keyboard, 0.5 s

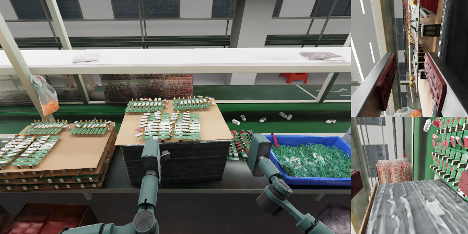R 326 525 571, 3 22 97, -1 98 -22, 85. L -79 430 468, 0 0 100, -1 100 0, 23. Base. Camera 715, -1 56 83, 100 1 0

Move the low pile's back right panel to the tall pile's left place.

L> a36 r68 s2 k4 q4 j2 z41
